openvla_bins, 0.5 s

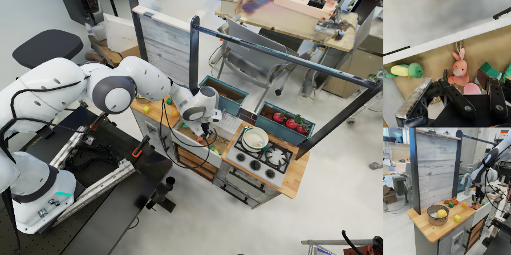R 55 44 1099, -4 60 80, -65 -62 43, 58. Camera 926, 0 -53 -85

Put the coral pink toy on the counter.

127 142 147 128 128 128 168
